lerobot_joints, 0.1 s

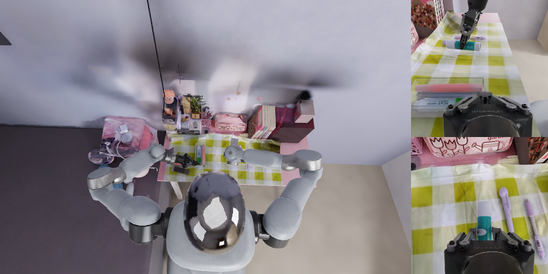R joints 1 56 -76 97 131 -2 63, 482 -127 39, 37 -6 -93, -14 -99 1, 29. L joints 28 -39 47 -78 -35 -8 45, 414 70 41, 2 -82 -57, -100 -3 0, 1. Camera -94 15 1361, 47 2 -88, 4 -100 0
{"right_j1.pos": 0.8, "right_j2.pos": 55.8, "right_j3.pos": -76.1, "right_j4.pos": 97.2, "right_j5.pos": 130.9, "right_j6.pos": -2.1, "right_j7.pos": 63.2, "right_grip.pos": 29, "left_j1.pos": 27.7, "left_j2.pos": -38.8, "left_j3.pos": 47.3, "left_j4.pos": -77.8, "left_j5.pos": -35.2, "left_j6.pos": -8.0, "left_j7.pos": 44.8, "left_grip.pos": 1}

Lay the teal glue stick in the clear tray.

{"right_j1.pos": 3.8, "right_j2.pos": 54.3, "right_j3.pos": -74.4, "right_j4.pos": 101.2, "right_j5.pos": 133.1, "right_j6.pos": -2.9, "right_j7.pos": 66.2, "right_grip.pos": 0, "left_j1.pos": 27.8, "left_j2.pos": -38.7, "left_j3.pos": 47.4, "left_j4.pos": -77.9, "left_j5.pos": -35.0, "left_j6.pos": -7.8, "left_j7.pos": 44.6, "left_grip.pos": 0}
